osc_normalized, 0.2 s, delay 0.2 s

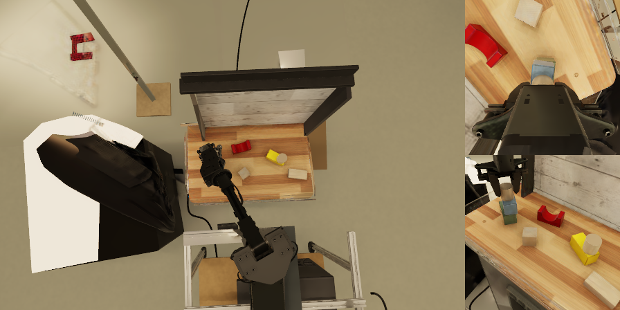R 282 135 85, 1 0 -100, -87 50 -1, 29. Camera 172 86 910, 16 -1 -99, -5 -100 0

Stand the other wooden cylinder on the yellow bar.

[-0.002, 0.002, 0.075, 0.000, 0.000, 0.000, 0.31]
